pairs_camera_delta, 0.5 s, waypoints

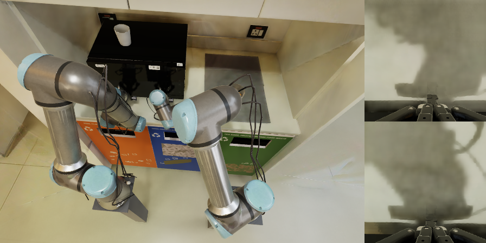R -114 -131 1223, 0 -6 100, -100 -4 0, 1. L -327 -143 1221, 0 -7 100, -100 -5 0, 0. Camera 991, 3 -53 -85

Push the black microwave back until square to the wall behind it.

R: position x=-1 y=-15 z=+1 rotation rx=+1.0 ry=+0.4 rz=+0.7 grip=-1 | L: position x=-1 y=-17 z=+3 rotation rx=+1.3 ry=+0.3 rz=-0.2 grip=-1
